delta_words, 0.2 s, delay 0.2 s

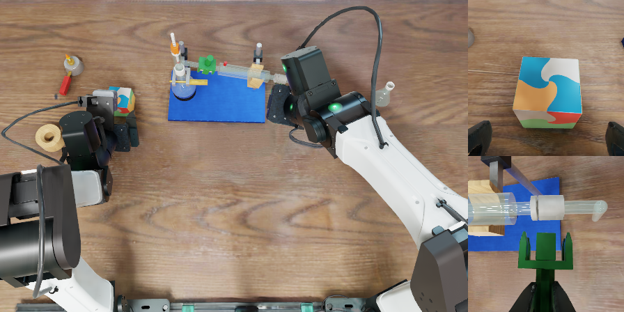R 100 741 363, -22 83 51, 95 29 -7, 11. L -255 850 386, 3 54 84, 100 0 -4, 78. Camera 906, 1 95 32, 100 -1 0

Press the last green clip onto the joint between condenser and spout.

R right 5 up 1 away 8 ccw 2 tipleft 1 close 11 L right 0 close 1
